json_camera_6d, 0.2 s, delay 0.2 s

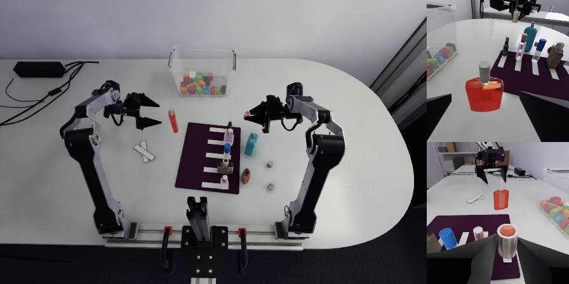R 136 -104 910, -88 4 47, 20 -87 45, 22. L -232 -118 959, 85 9 52, 21 85 -49, 87. Camera 884, -1 -50 -86
{"right": {"position": [0.136, -0.104, 0.910], "rotation": [-0.423, -0.495, -0.759, 0.201, -0.868, 0.454], "gripper": 0.022}, "left": {"position": [-0.232, -0.118, 0.959], "rotation": [0.487, -0.524, -0.699, 0.212, 0.847, -0.488], "gripper": 0.087}}

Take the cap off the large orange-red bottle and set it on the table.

{"right": {"position": [0.175, -0.051, 0.999], "rotation": [-0.406, -0.523, -0.750, 0.187, -0.850, 0.492], "gripper": 0.000}, "left": {"position": [-0.233, -0.121, 0.957], "rotation": [0.484, -0.522, -0.703, 0.215, 0.849, -0.482], "gripper": 0.088}}
